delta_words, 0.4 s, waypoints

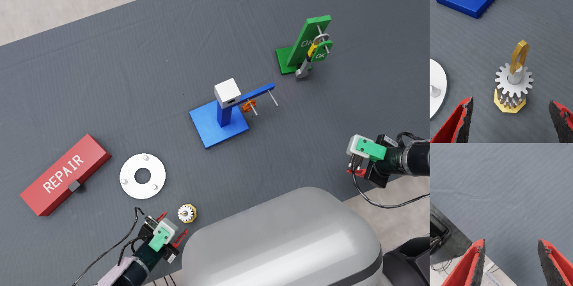R 332 714 116, -34 93 15, 40 0 92, 40. L -105 815 -31, 46 65 60, 79 1 -61, 62. Camera 919, 0 97 22, 100 0 0

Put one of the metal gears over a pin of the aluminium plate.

R right 0 open 1 L right 22 down 30 away 26 tipaway 0 close 3
